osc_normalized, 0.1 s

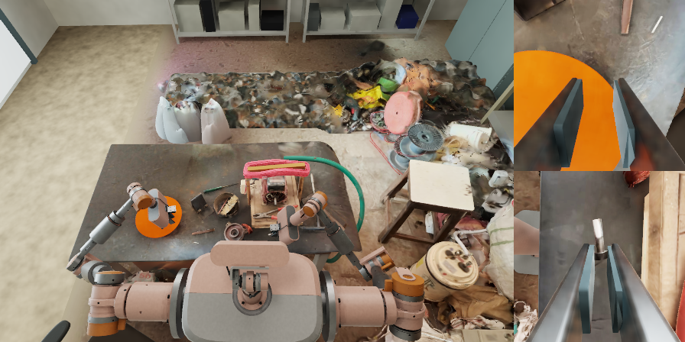R 370 -65 84, 7 42 -91, 99 9 11, 8. L 416 393 122, 5 -20 -98, -97 -26 0, 20. Camera -164 -36 1345, 57 4 -82, 2 -100 -3

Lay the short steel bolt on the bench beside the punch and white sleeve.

[-0.013, 0.156, 0.004, 0.062, 0.001, -0.056, 0.88, 0.000, 0.000, 0.000, 0.000, 0.000, 0.000, 0.49]
